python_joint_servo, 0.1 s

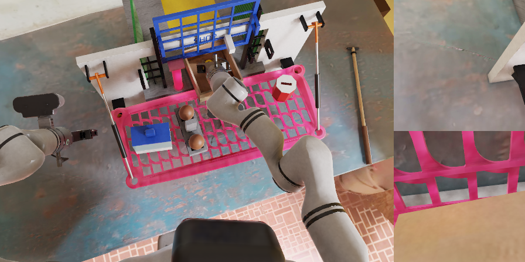R joints 84 119 -108 -23 -154 -44 40, 599 5 139, 66 12 -74, -17 99 1, 30. L joints -21 -47 116 112 109 63 129, 344 352 177, 35 0 -93, 13 -99 5, 49. Camera 117 27 992, 29 1 -96, 3 -100 0
right.servo_j([1.473, 2.075, -1.894, -0.405, -2.693, -0.761, 0.702])
right.gripper.move(0.030)
left.servo_j([-0.367, -0.827, 2.031, 1.954, 1.899, 1.104, 2.247])
left.gripper.move(0.049)

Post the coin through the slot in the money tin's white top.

right.servo_j([1.441, 2.064, -1.901, -0.454, -2.698, -0.777, 0.695])
right.gripper.move(0.000)
left.gripper.move(0.050)
